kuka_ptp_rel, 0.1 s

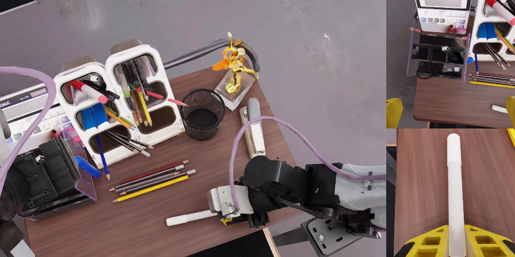R joints 51 72 14 11 -17 -19, 135 14 20, 17 69 -70, 97 -24 0, 12. L joints 14 77 98 -84 7 11, 272 275 306, 46 0 -89, 1 -100 1, 94. Camera 72 113 793, 31 -15 -94, -43 -90 0

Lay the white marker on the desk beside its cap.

R: PTP_REL {A1 0.07, A2 -0.02, A3 0.00, A4 -0.01, A5 0.13, A6 -0.01}
R: GRIP(0.0)
